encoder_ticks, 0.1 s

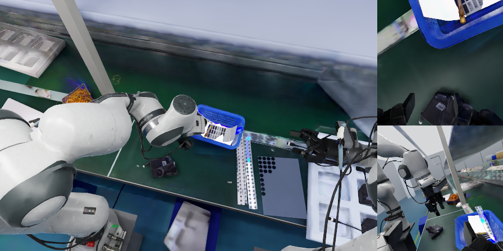R joints -12 17 -15 -132 68 73 -134, 430 -283 274, -1 100 0, 94 1 -34, 89. L joints 12 -5 -46 -148 9 144 -13, 385 141 142, 9 13 -99, -47 -87 -16, 62. Camera -25 -12 1076, 47 12 -88, 24 -97 0
1907,2244,1877,545,2823,2878,527,89,2186,1989,1527,368,2154,3681,1900,62

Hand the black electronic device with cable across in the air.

1907,2244,1877,545,2823,2878,527,89,2141,1899,1564,297,2024,3685,2033,61
